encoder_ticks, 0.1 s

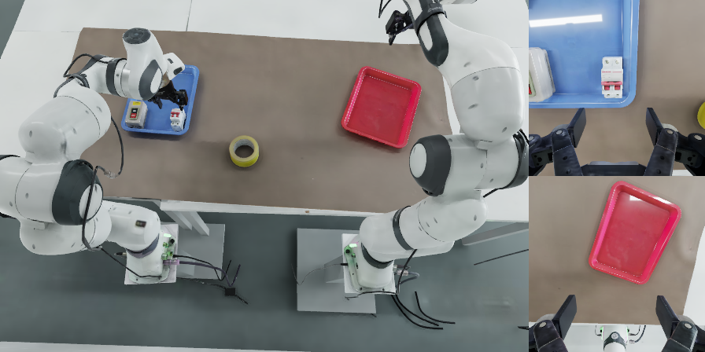R joints 0 0 -1 -86 -1 85 -1, 547 -411 386, -3 -1 -100, 2 -100 1, 88. L joints -11 -17 -3 -140 -1 124 -7, 438 335 150, 1 0 -100, -6 -100 -1, 72. Camera -183 -6 1142, 35 0 -94, 4 -100 2
2051,2048,2042,1075,2038,3020,2038,88,1919,1849,2009,455,2031,3464,1971,72

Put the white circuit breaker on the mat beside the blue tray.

2051,2048,2042,1075,2038,3020,2038,88,1922,1894,2021,484,2030,3475,2004,72
